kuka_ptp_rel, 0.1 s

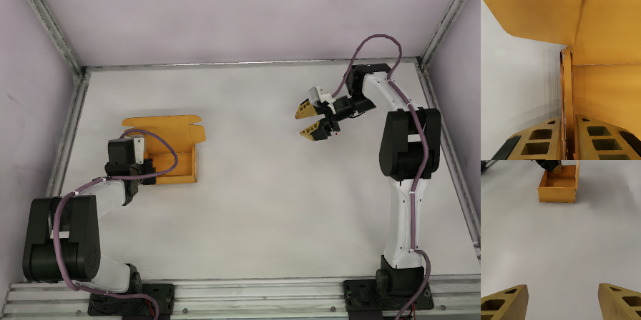R joints 3 135 112 -78 -66 -102, 417 -128 124, -13 91 -40, 99 14 -2, 49. L joints 2 86 32 4 0 -2, 349 312 33, 64 2 -77, 4 -100 1, 6. Camera -141 21 943, 49 2 -87, -1 -100 -3

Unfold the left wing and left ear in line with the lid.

R: GRIP(49.6)
L: PTP_REL {A1 0.00, A2 0.10, A3 -0.08, A4 0.27, A5 0.00, A6 0.00}
L: GRIP(3.5)
